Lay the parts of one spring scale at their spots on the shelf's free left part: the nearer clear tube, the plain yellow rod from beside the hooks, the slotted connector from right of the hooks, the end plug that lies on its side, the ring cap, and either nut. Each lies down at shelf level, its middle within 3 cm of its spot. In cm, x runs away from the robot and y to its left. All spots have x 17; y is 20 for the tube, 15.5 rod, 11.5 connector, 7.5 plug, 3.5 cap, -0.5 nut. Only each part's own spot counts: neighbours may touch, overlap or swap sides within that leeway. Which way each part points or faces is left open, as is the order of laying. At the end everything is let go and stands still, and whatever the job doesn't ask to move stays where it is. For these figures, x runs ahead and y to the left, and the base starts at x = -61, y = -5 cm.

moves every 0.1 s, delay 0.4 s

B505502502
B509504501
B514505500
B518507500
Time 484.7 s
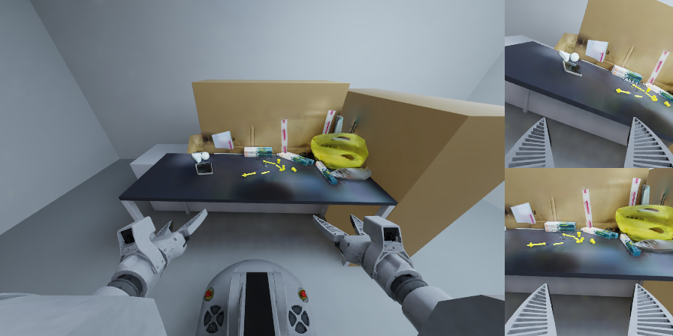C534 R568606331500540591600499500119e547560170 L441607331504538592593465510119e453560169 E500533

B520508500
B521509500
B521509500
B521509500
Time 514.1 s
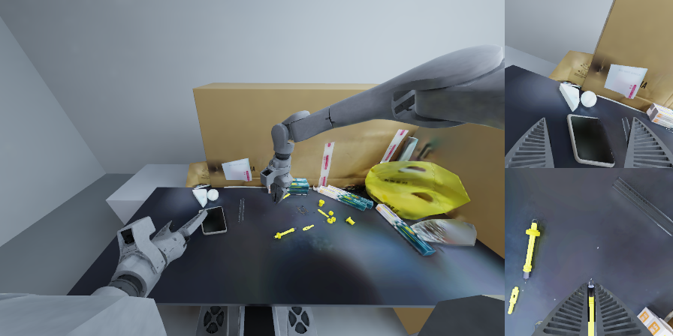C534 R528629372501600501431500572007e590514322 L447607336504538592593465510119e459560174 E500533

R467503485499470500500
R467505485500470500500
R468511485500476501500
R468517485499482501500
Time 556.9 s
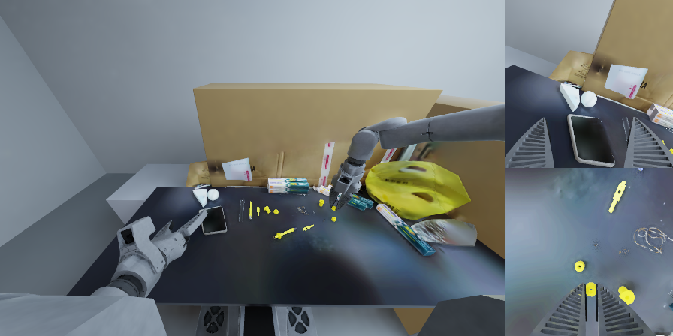C534 R599632368500600501429499570015e624519295 L447607336504538592593465510119e459560174 E500533

R481493502
R465490504
R454489505
R444493505
R440497505
R438502503
R438504502
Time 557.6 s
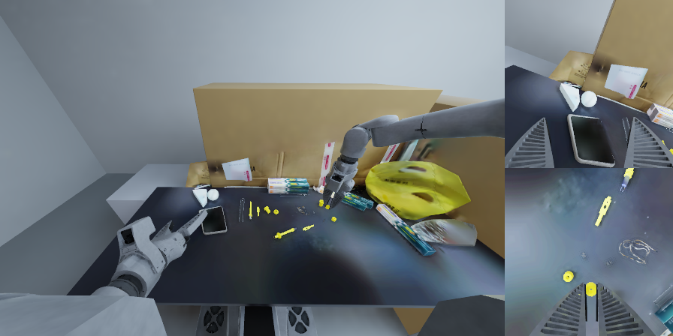C534 R586629369500600501429499570015e622517298 L447607336504538592593465510119e459560174 E500533

R442507502
R446509502
R458516501
R467523501
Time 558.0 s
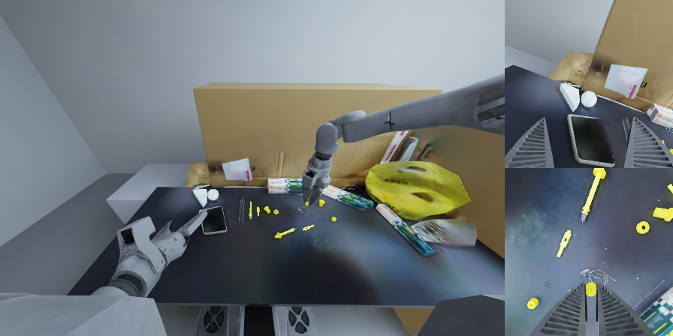C534 R561628371500600501429499571015e613515308 L447607336504538592593465510119e459560174 E500533

R482526500
R492526499
R499521499e493506504
R502516500e494503503
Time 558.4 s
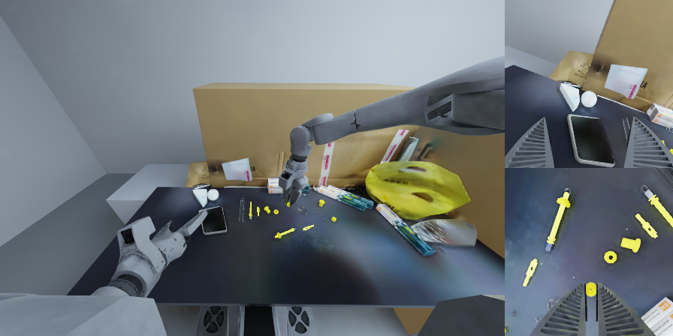C534 R543633372500600501429499570015e603517316 L447607336504538592593465510119e459560174 E500533

R500507501500500499514
R499503500500500500514
R500503498500500500510
R501502498
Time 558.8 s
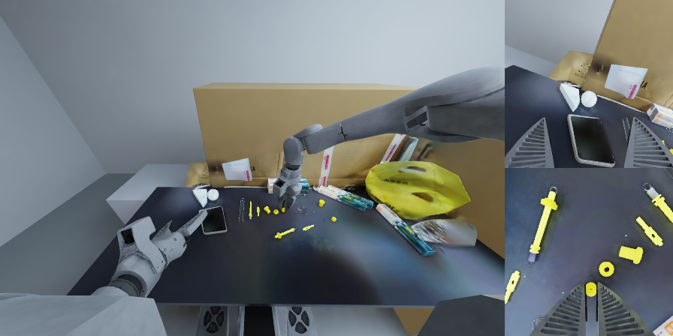C534 R542640372500600501429499570015e599521318 L447607336504538592593465510119e459560174 E500533

R502502499
R502502500
hold
hold
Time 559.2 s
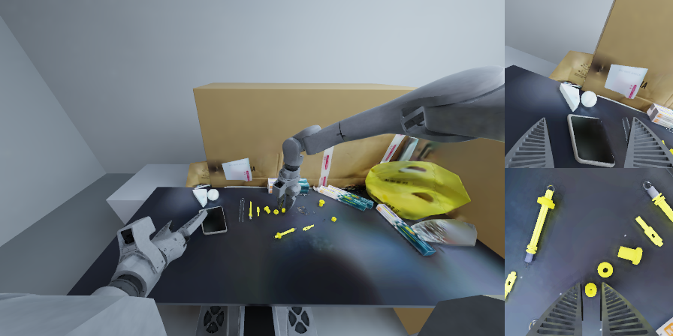C534 R541641372500600501429499570027e598521318 L447607336504538592593465510119e459560174 E500533

hold
R500490500
R500479500
R497461504500500500533
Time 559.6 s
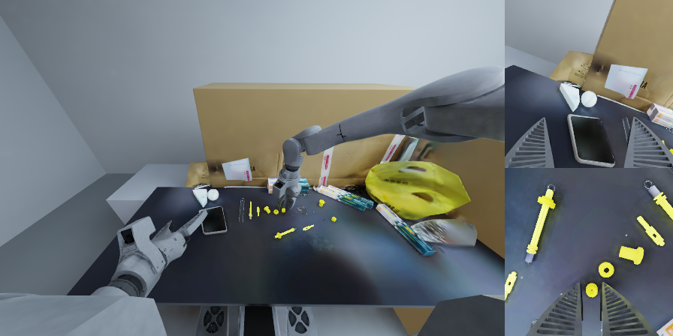C534 R541641372500600501429499570027e599519318 L447607336504538592593465510119e459560174 E500533

R492448508500500500533
R486447512501499501517
R484451514
R486464511
R488474509e486482503
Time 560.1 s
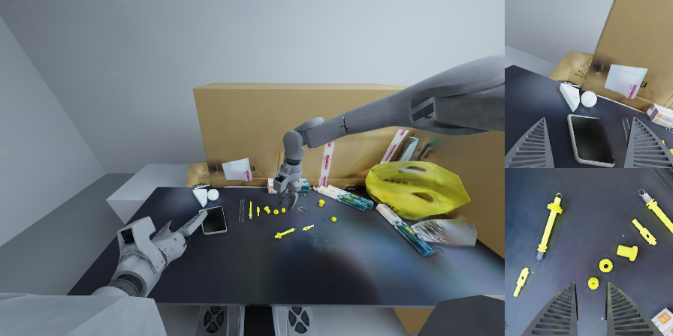C534 R541628372501600500429501571057e599515318 L447607336504538592593465510119e459560174 E500533

R492486504e489486502
R496492504
R498497501
R498498500
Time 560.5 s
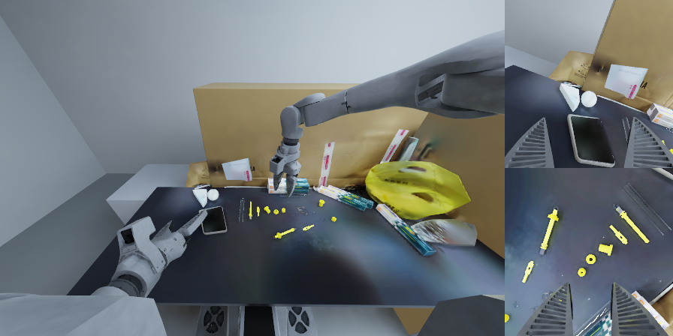C534 R536614376500600500429500571059e596509318 L447607336504538592593465510119e459560174 E500533

R498498500
R498499499
hold
hold
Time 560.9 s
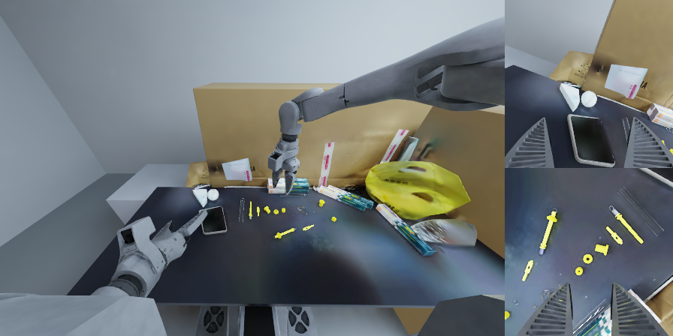C534 R536612377500600501429499570059e594506319 L447607336504538592593465510119e459560174 E500533

hold
hold
hold
hold
hold
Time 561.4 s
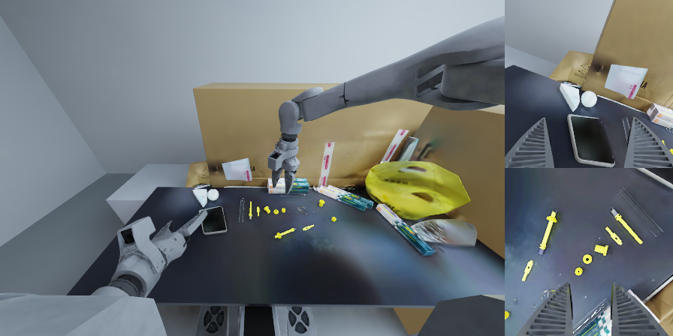C534 R535612377500600501429499570059e594506319 L447607336504538592593465510119e459560174 E500533

hold
hold
hold
hold
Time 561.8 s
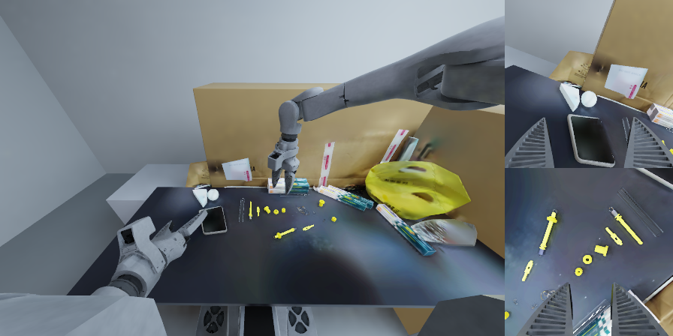C534 R535612377500600501429499570059e594506319 L447607336504538592593465510119e459560174 E500533

hold
hold
hold
hold
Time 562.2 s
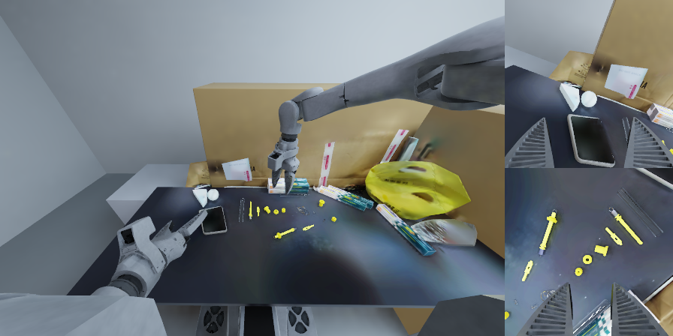C534 R535612377500600501429499570059e594506319 L447607336504538592593465510119e459560174 E500533

done
